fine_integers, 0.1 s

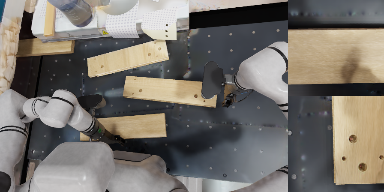R 292 -298 51, 1 9 -100, 99 -11 0, 62. L 94 113 51, -33 -4 -94, 10 -99 0, 62. Camera 150 -192 751, 18 26 -95, 5 -96 -26
29177,-29788,5113,-22973,-20551,-1076,6200,9414,11301,5104,30721,1563,-5194,6200

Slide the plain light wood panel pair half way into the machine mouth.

29199,-29601,4869,-22928,-20625,-998,6200,9108,11069,5087,30774,1548,-5394,6200
